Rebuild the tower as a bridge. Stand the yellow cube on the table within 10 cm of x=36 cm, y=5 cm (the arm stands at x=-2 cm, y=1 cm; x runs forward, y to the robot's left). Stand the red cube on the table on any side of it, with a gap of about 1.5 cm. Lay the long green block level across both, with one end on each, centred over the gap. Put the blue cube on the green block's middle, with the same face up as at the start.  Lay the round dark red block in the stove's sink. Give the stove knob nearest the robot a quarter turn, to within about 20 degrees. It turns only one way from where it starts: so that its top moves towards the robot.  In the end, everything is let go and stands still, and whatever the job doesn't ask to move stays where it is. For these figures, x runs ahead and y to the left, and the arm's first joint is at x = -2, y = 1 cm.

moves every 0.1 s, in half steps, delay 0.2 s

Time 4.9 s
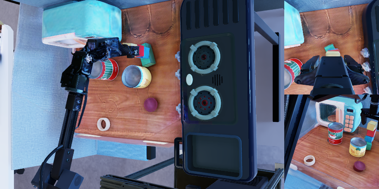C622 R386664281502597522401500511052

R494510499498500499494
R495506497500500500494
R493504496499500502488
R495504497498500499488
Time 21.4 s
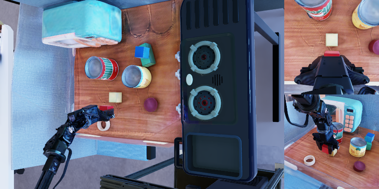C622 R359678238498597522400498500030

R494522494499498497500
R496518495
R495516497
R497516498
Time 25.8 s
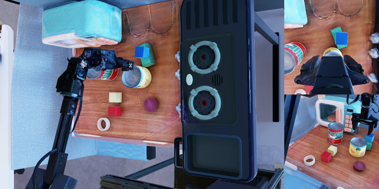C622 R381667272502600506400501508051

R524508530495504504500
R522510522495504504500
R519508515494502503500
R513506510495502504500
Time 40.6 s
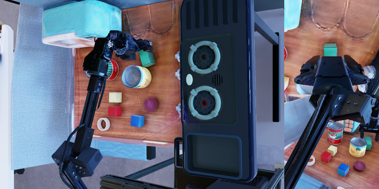C622 R387681281499600501404499471051

R496518500
R494518499
R493516501
R492518498
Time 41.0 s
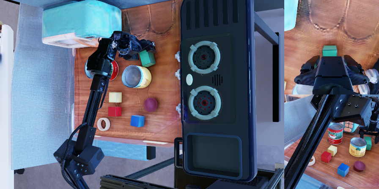C622 R387685281499600501404499471051

R492512498501500498494
R494504499501500498494
R493500501498500499488
R494496503501498498488
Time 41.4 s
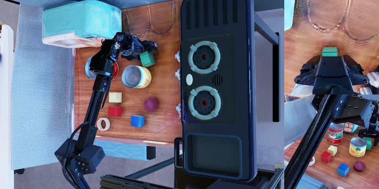C622 R387687281499600501404499471048

R493500501499498497488
R493500501499498497488
R494500499498500499488
R494498499499500497488
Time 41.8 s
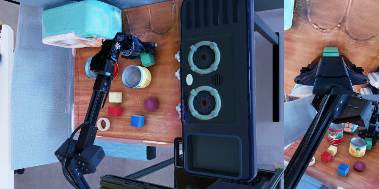C622 R387688281499600501404499471031

R494500499499500497494
R493500501498498499494
R495496502499498497494
R494498499501500498504
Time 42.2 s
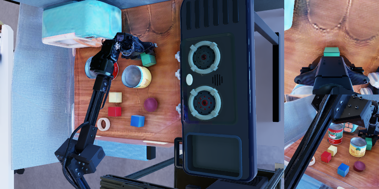C622 R387688281499600501404499471030

R494498499
R495496502
R496498500
R494496499
R494496499
R495496502
R496496500
R494500499
R493498501
R496498500
R494496499
R507472508
R519450515498500499500
R514422515500506500500
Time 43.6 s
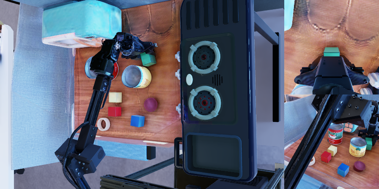C622 R387687281499600500404499471030

R510410510504512498500
R501400498504514498500
R492386491504514498500
R472418473505512496500
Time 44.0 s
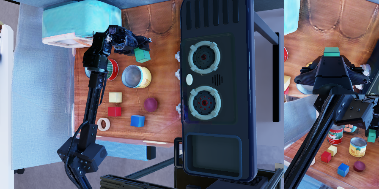C622 R388676282499600498403498474030

R454460456506510497500
R449482448504508498500
R444490445501506498500
R445492443504506498500
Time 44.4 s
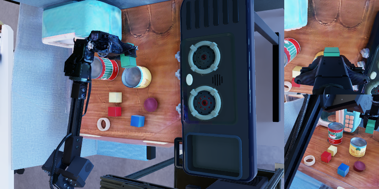C622 R385665276498600500401498485030

R449498444504506498500
R451500445504506498500
R449500444504508498500
R451500445504506498500
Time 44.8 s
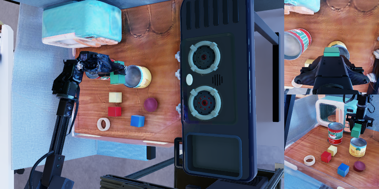C622 R375667266498600499400498492030

R450504442502506497500
R450506442502506497500
R451504445504504498500
R469500466
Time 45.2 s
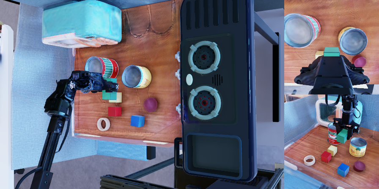C622 R366670253498600499400498501030

R476508477504498498500
R480518482504502498500
R482524478502502497500
R484520484
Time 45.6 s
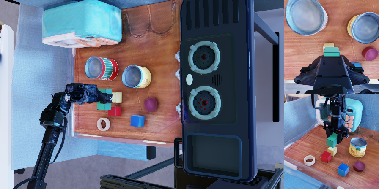C622 R361672248498600500400498504030

R489510487502498497500
R493510492
R496512495
R498514496499498497500
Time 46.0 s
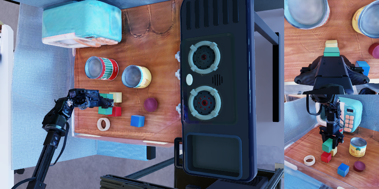C622 R359676245498600500400498506030

R498514496
R498514496
R498516496
R497512498
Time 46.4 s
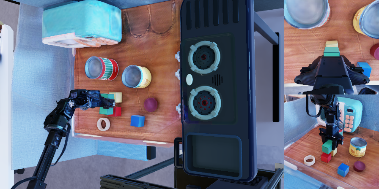C622 R359678245498600501400498506030

R497504498
hold
hold
hold
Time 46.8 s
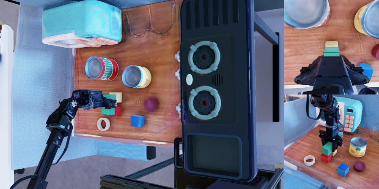C622 R359680245498600500400498506030

hold
hold
hold
hold
hold
